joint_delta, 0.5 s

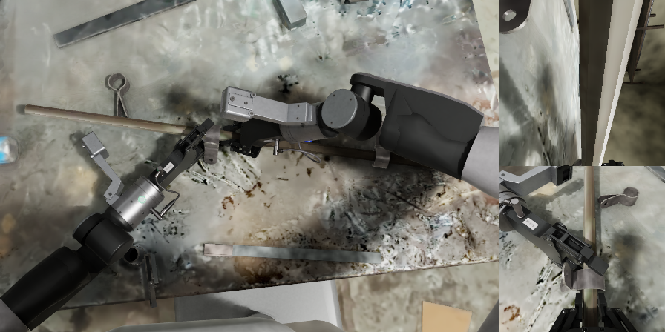R joints 69 49 -98 -99 56 17 21, 408 2 52, 17 73 -67, 97 -22 0, 20. L joints -12 51 58 -103 -129 -2 -15, 418 44 52, 67 -73 -14, 9 -11 99, 50. Camera 139 -37 873, 24 1 -97, -10 -99 -4

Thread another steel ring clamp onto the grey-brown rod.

R500500500500500500500480 L526562489473483510467501
